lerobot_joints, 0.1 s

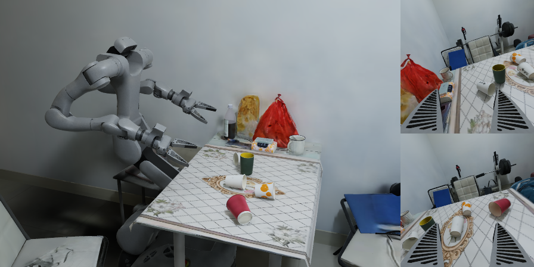R joints -140 -12 5 -151 31 -23 -6, 419 -188 191, 93 17 -33, 6 -95 -30, 119. L joints 155 -11 -4 -167 23 24 -20, 356 268 242, 92 3 -39, -9 -96 -28, 119. Camera 1008 -1664 878, -33 88 -34, 94 35 0
{"right_j1.pos": -140.4, "right_j2.pos": -12.1, "right_j3.pos": 5.0, "right_j4.pos": -150.8, "right_j5.pos": 30.9, "right_j6.pos": -23.3, "right_j7.pos": -6.3, "right_grip.pos": 99, "left_j1.pos": 155.2, "left_j2.pos": -10.8, "left_j3.pos": -4.2, "left_j4.pos": -167.1, "left_j5.pos": 23.0, "left_j6.pos": 23.5, "left_j7.pos": -19.7, "left_grip.pos": 99}

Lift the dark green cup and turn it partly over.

{"right_j1.pos": -127.0, "right_j2.pos": -13.4, "right_j3.pos": -1.4, "right_j4.pos": -140.3, "right_j5.pos": 25.1, "right_j6.pos": -24.8, "right_j7.pos": -0.4, "right_grip.pos": 99, "left_j1.pos": 155.2, "left_j2.pos": -10.8, "left_j3.pos": -4.2, "left_j4.pos": -167.1, "left_j5.pos": 23.0, "left_j6.pos": 23.5, "left_j7.pos": -19.7, "left_grip.pos": 99}
